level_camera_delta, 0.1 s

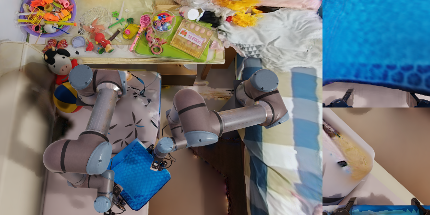R -42 1599 99, -22 96 -19, 66 0 -75, 88. L -260 1591 -105, 6 100 7, 76 0 -65, 87. Camera 2004, 0 97 26, 100 0 0

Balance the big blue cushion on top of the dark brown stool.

R508494516499494501500 L526501511500494500501
